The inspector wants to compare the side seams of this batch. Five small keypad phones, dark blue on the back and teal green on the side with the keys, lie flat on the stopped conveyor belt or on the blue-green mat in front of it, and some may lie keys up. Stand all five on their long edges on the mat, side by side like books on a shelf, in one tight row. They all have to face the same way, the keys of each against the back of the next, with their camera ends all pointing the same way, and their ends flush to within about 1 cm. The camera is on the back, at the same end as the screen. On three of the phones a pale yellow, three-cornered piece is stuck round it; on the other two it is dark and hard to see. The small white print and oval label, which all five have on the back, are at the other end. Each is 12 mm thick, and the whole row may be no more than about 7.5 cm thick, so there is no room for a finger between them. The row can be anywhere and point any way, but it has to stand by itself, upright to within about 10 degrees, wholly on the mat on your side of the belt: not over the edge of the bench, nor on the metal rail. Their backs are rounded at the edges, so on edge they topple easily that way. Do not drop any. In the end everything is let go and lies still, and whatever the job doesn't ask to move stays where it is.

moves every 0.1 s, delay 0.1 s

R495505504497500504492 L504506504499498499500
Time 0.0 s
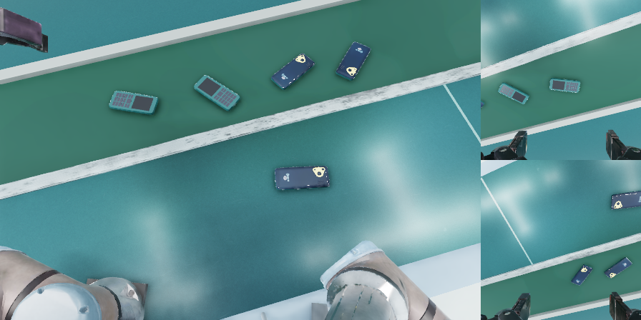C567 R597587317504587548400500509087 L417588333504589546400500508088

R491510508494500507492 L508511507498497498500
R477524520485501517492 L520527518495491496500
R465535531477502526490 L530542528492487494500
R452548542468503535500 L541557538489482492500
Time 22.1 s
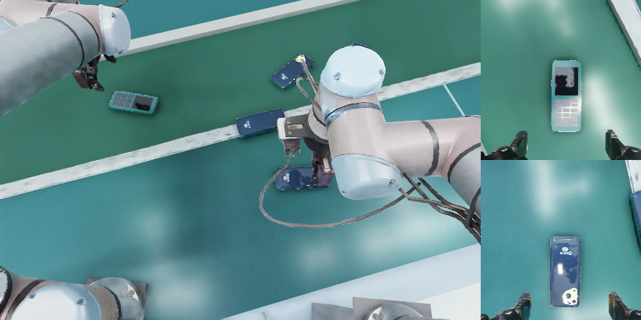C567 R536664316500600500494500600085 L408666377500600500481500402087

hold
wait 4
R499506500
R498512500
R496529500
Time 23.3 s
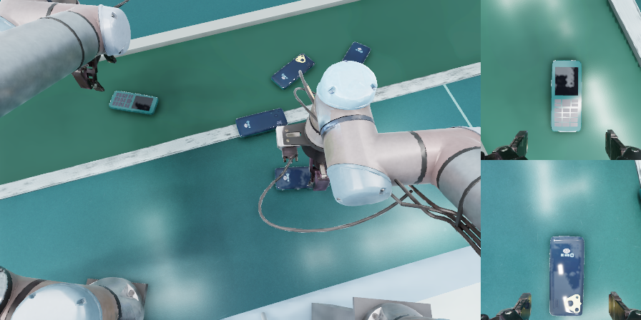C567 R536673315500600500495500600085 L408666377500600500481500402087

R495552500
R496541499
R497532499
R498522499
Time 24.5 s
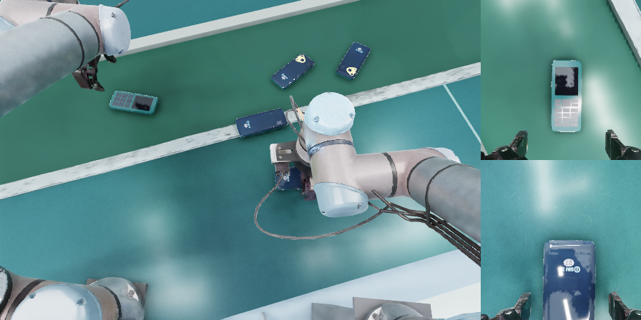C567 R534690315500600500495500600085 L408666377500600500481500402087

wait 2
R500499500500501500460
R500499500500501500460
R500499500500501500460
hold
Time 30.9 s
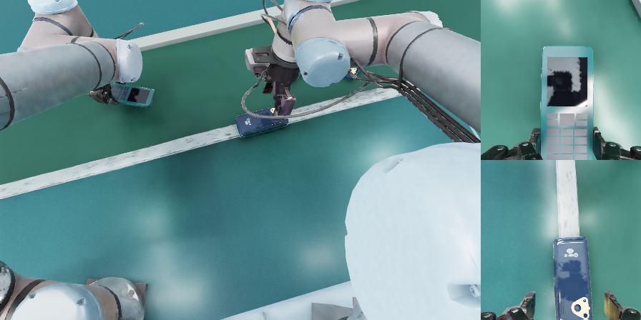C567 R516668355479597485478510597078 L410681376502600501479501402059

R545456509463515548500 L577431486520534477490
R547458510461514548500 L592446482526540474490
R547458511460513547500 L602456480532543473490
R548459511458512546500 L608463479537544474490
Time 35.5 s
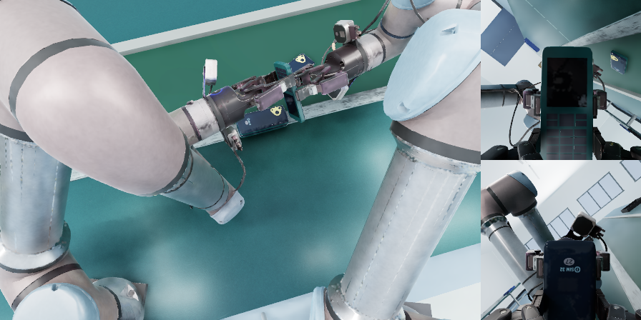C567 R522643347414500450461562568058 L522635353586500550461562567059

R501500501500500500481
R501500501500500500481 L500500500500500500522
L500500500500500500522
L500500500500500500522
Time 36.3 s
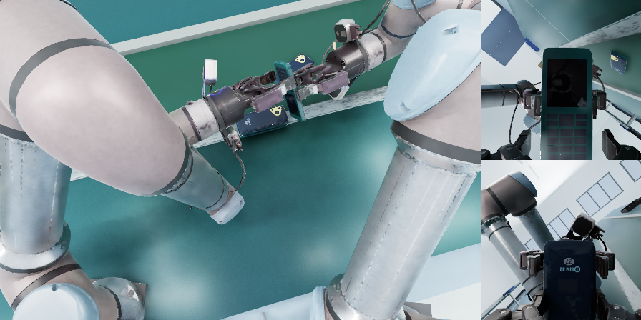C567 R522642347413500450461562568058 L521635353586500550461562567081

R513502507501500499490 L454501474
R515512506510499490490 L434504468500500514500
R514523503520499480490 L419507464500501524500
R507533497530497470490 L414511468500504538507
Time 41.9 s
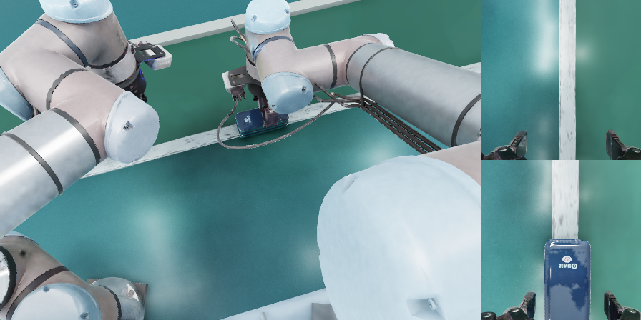C567 R510676357500600499473501596077 L446649334500600500474500596088

R542470574500478500508
R548482586500475500508
R552491592500473500500
R554495595500472500500
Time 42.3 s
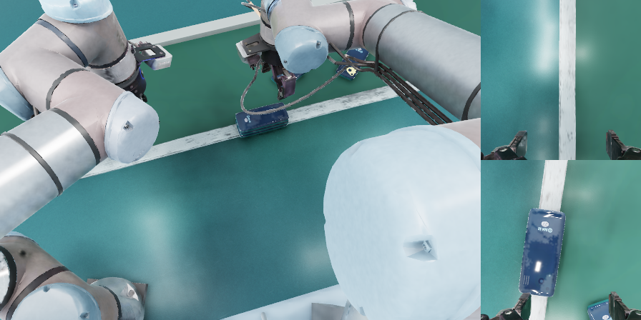C567 R518667372500600500458500591085 L446649334500600500474500596088

R550498588500474500500
R546499580500476500500
R537499563500481500500
R528500547500486500500
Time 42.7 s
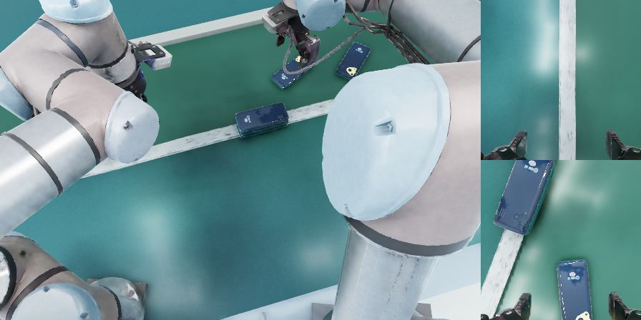C567 R530666394500600500439500579085 L446649334500600500474500596088

R519500530500491500500
R512500518500495500500
R507500509
R504500504
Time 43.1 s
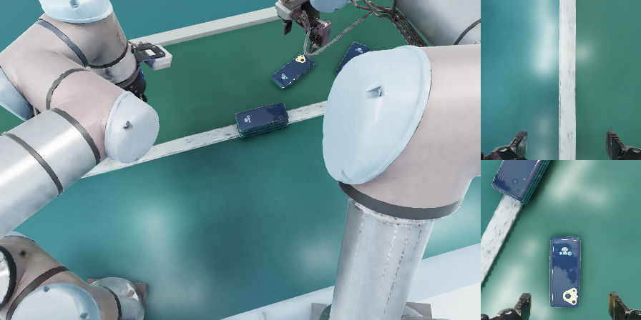C567 R536666403501600500432500573085 L446649334500600500474500596088

R502500502
hold
hold
hold
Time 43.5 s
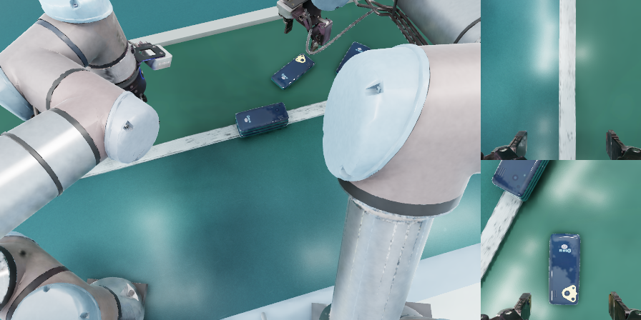C567 R536666404501600500432500573085 L446649334500600500474500596088

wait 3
R499505499
R499511498
R498528496
R496544494
R495556493500501500500
R494564492
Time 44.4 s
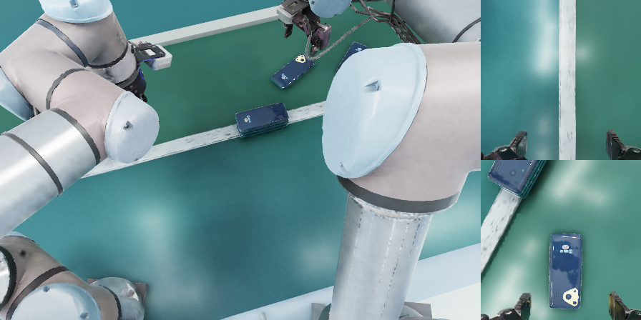C567 R536672403501600500432500573085 L446649334500600500474500596088

R495559493
R495553494500502500500
R497541495
R497532497
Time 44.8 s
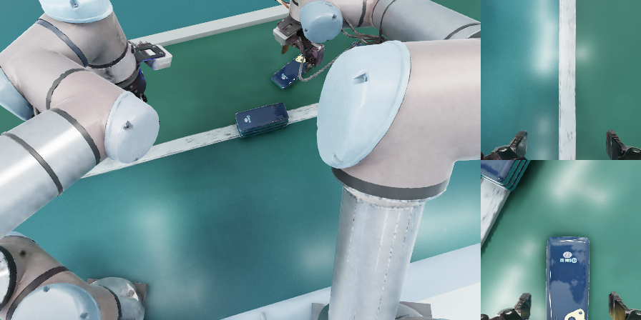C567 R535687401501600500433500574085 L446649334500600500474500596088

R498522498
R499514498
R499508499
R499504499
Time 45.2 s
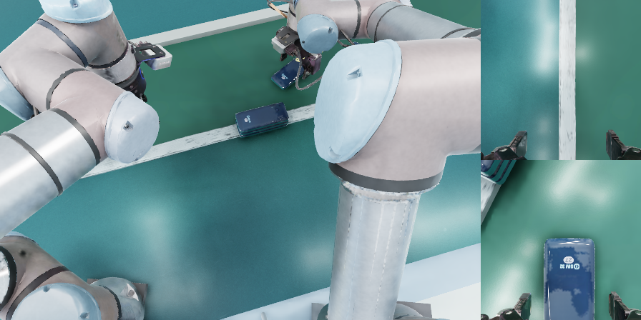C567 R535692401501600500433500574085 L446649334500600500474500596088

R499502499
hold
hold
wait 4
R500500500500500500460
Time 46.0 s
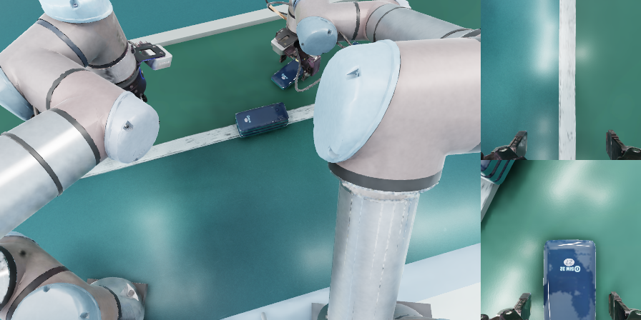C567 R534693401501600500433500574085 L446649334500600500474500596088

R500500500500500500460
R500499500500500500460
hold
R500499500500500500469
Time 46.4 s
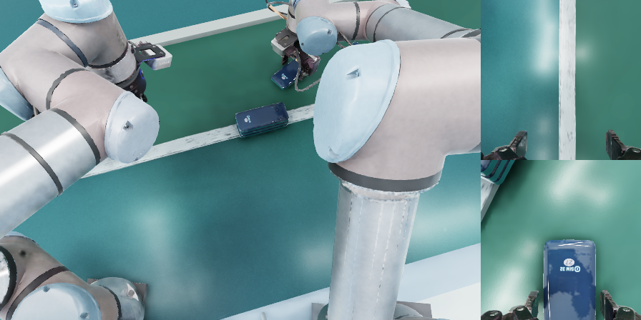C567 R534693401501600500433500574058 L446649334500600500474500596088

R500499500500500500481
R500493500500500500481
R500486500500500500481
R499467499
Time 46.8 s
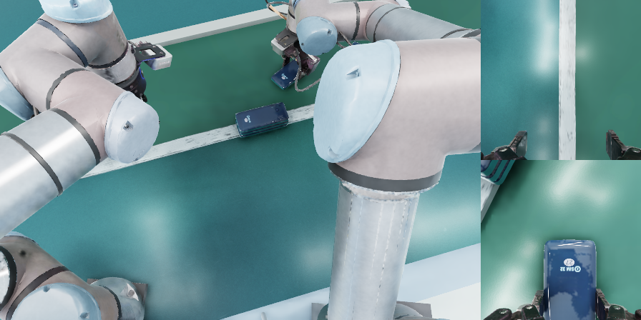C567 R534692400501600500433501574058 L446649334500600500474500596088

R497449498500501500490
R482445482500510500490
R467447466500518500490
R453459450501527500490
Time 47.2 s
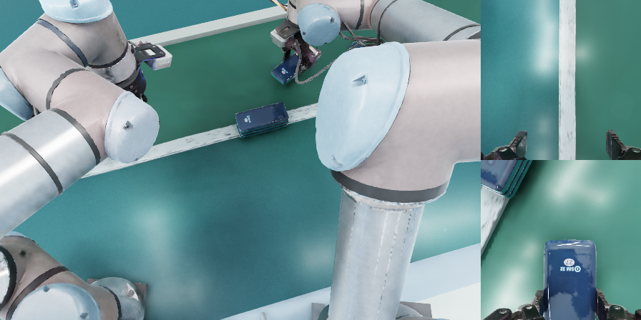C567 R532682398501600499436501577058 L446649334500600500474500596088

R443472438500533500490
R443482438501533500490
R447488442501531500490
R458492454501524500490
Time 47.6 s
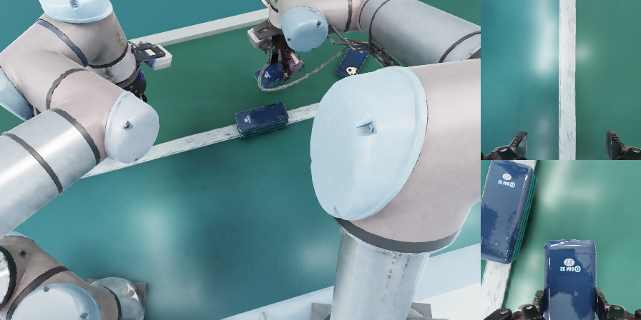C567 R519675384501600499458501591058 L446649334500600500474500596088

R468494465501518500490
R480496477500512500490
R488497487500507501490
R494497493500504501490
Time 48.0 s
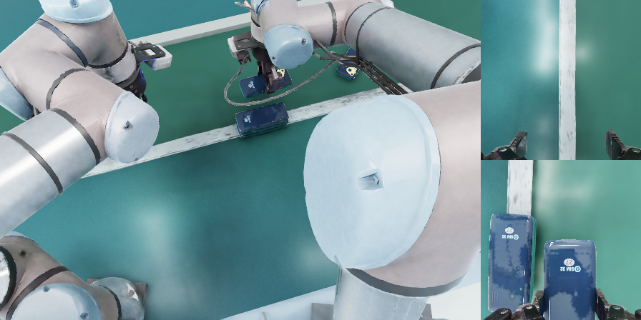C567 R512674377501600499471501596058 L446649334500600500474500596088

R497498497
R498498499
R499498500
R499498500
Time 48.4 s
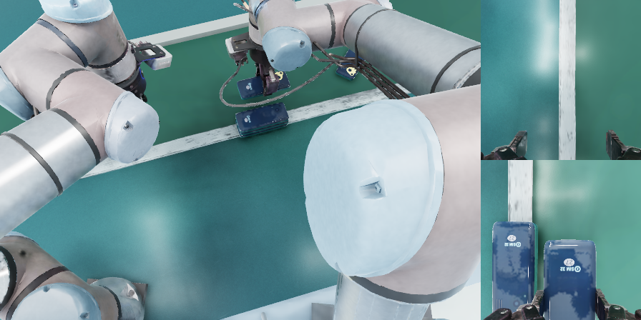C567 R511674375500600499474501596058 L446649334500600500474500596088

hold
hold
hold
hold
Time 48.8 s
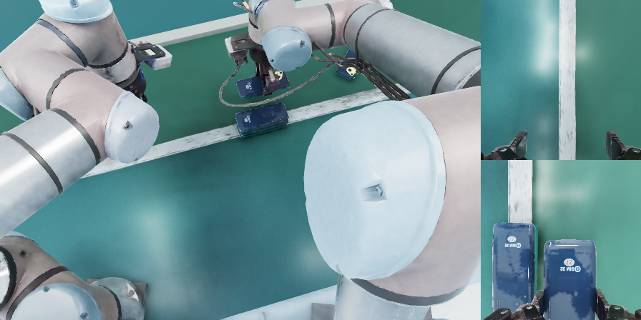C567 R511674375500600500474500596058 L446649334500600500474500596088

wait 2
R500501495
R500502489
R499503473
R499504459
R498505449
R498506444
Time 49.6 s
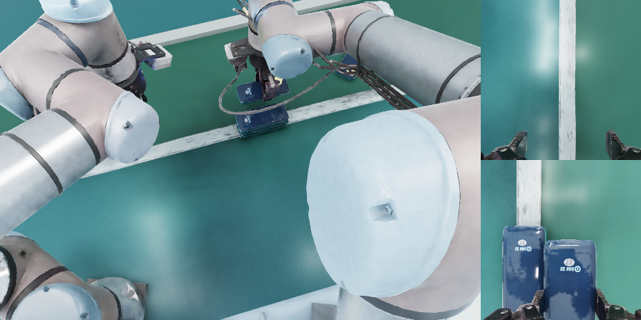C567 R510674369500600500473500596058 L446649334500600500474500596088

R498508452
R499511461
R500512474
R500513484
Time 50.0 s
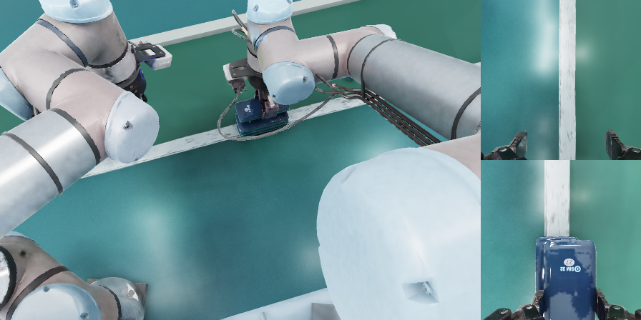C567 R510676357500600500473500596058 L446649334500600500474500596088

R500510492
R500507496
R500504498
R500503499
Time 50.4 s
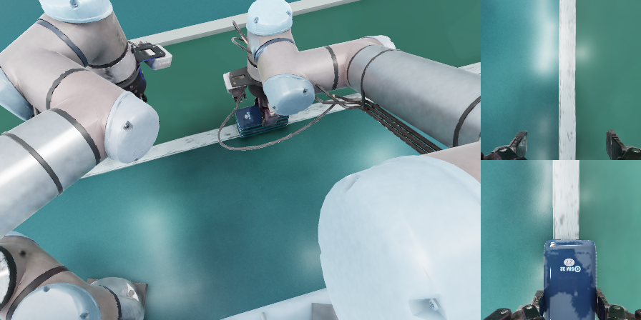C567 R510678356500600500473500596058 L446649334500600500474500596088

R500503499500500499519
R500502500500500499519
R500502500500500499519
R500501500500500500519
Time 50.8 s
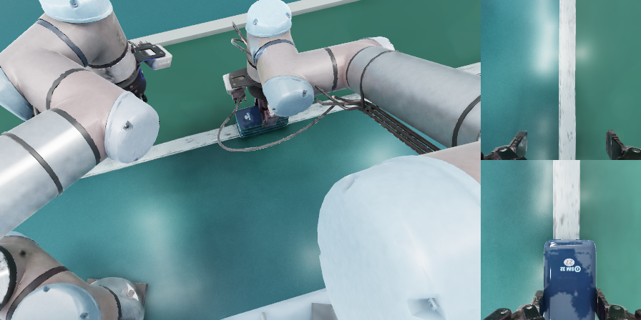C567 R510679355500600500473500596062 L446649334500600500474500596088

R500493500500500500512
R500485500
R504466503
R508448507500498500500
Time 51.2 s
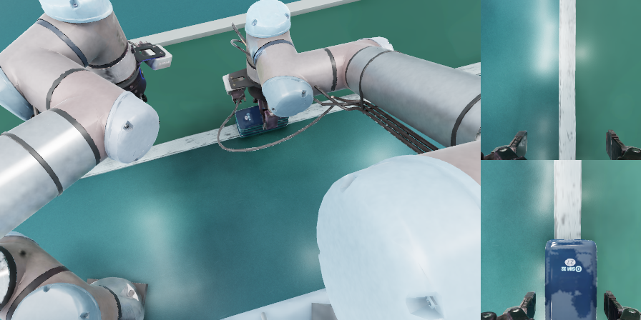C567 R510678355501600499474501596077 L446649334500600500474500596088

R527450523500492500508
R546457538500486500508
R562471552501480500508
R574483561501477501508
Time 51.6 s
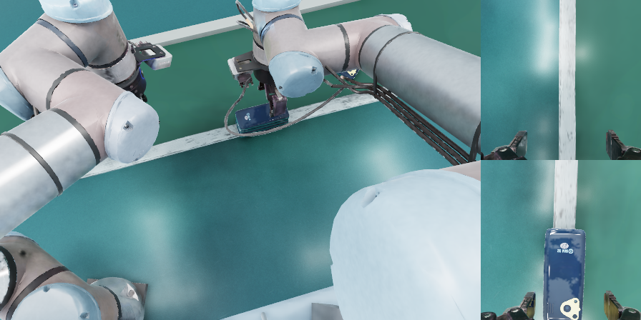C567 R517667361501600499466501594085 L446649334500600500474500596088

R580492565500475501500
R583497567500474501500
R584499568500474500500
R585501569500473500500
